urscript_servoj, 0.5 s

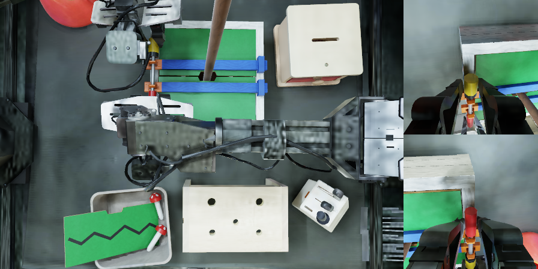R joints -2 39 -37 -18 82 -87, 81 86 117, 30 8 -95, 1 100 8, 16. L joints 36 18 -2 -19 77 131, 198 85 119, -30 -13 -95, -1 -99 14, 20. Camera -2 3 701, 3 -3 -100, 0 -100 3
servoj([-0.0341, 0.6887, -0.6512, -0.3069, 1.4283, -1.5190]) # right
rq_move(193) # right
servoj([0.6226, 0.3162, -0.0324, -0.3349, 1.3454, 2.2896]) # left
rq_move(176) # left

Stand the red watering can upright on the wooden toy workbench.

servoj([-0.0139, 0.6759, -0.6893, -0.3077, 1.4783, -1.5235]) # right
rq_move(144) # right
servoj([0.6372, 0.3220, -0.0703, -0.3322, 1.3818, 2.2941]) # left
rq_move(128) # left
